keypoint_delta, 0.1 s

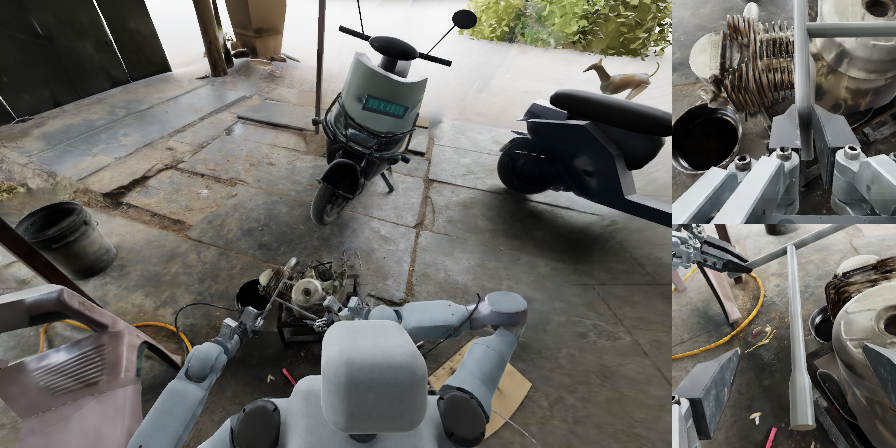R -85 954 475, -83 45 33, 42 9 91, 79. L -256 974 484, 31 55 77, 90 8 -42, 10. Camera 1456, 1 71 70, 100 -1 0

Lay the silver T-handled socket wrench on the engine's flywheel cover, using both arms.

R496504504505501512495499489 L500500500491499504509501496
